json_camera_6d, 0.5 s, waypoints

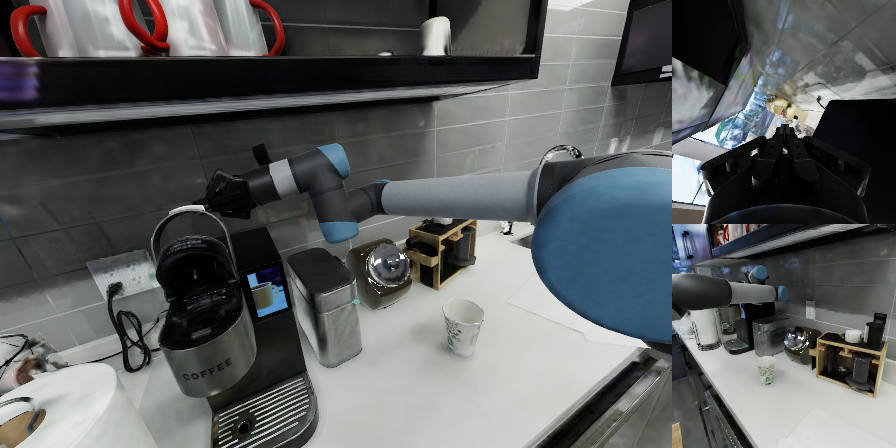R -268 -34 491, -94 33 -4, 18 61 77, 1. Camera 702, -12 -93 -34
{"arm": {"position": [-0.268, -0.034, 0.491], "rotation": [-0.275, -0.723, 0.634, 0.179, 0.609, 0.772], "gripper": 0.001}}

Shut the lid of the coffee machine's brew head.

{"arm": {"position": [-0.282, -0.027, 0.473], "rotation": [-0.275, -0.720, 0.637, 0.183, 0.611, 0.770], "gripper": 0.000}}
